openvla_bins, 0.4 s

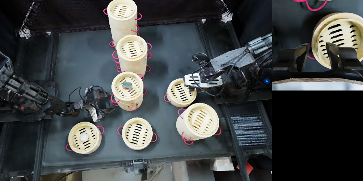R 269 -1 767, -2 37 93, -100 -1 -2, 32. L -116 51 787, 81 -11 58, -37 -86 34, 61. Camera 778, -2 -37 -93

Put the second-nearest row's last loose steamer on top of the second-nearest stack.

127 130 132 128 128 128 134 132 128 131 128 128 128 255
